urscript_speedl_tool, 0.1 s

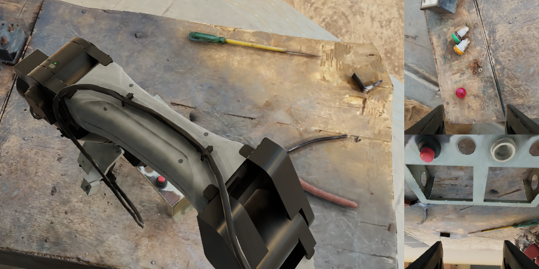R -36 617 324, 44 83 34, -68 5 74, 49. L -340 575 267, -17 88 45, 87 34 -34, 49. Camera 759, 5 89 46, 100 -5 0

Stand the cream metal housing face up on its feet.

speedl(in_tool([0.011, 0.000, 0.028, 0.01, -0.01, 0.03]), a=5) # right
rq_move(125) # right
speedl(in_tool([0.000, 0.000, 0.000, 0.00, 0.00, 0.00]), a=5) # left
rq_move(126) # left
